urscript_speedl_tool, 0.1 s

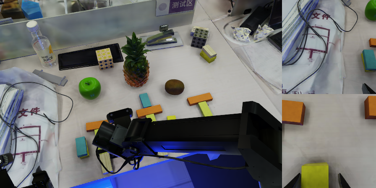R -49 692 304, -13 86 49, 96 -1 27, 42. L -286 556 161, -22 57 79, 96 0 27, 87. Camera 720, 0 82 58, 100 0 0

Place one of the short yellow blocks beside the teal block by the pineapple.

speedl(in_tool([-0.004, 0.003, 0.003, 0.00, 0.00, 0.00]), a=5) # right
rq_move(137) # right
speedl(in_tool([0.000, 0.000, 0.000, 0.00, 0.00, 0.00]), a=5) # left
rq_move(1) # left
